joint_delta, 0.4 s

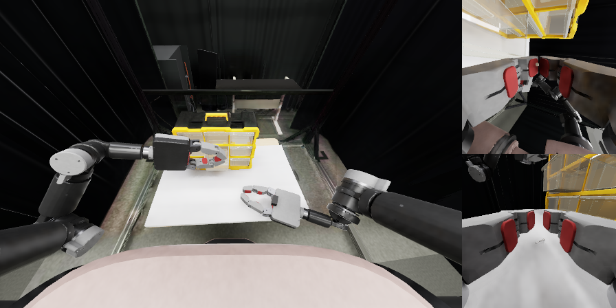R joints -43 99 29 53 -15 -116 28, 358 -63 57, 36 93 -4, 93 -37 -1, 24. L joints -114 -75 120 -119 -66 67 -65, 432 22 244, 20 -92 -34, 8 -33 94, 10. Torso joints 15. Base. Camera 78 -1 669, 66 -1 -75, -1 -100 0

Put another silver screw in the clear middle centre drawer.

R500500500500500500500499 L477496491545476501527501 B500500500
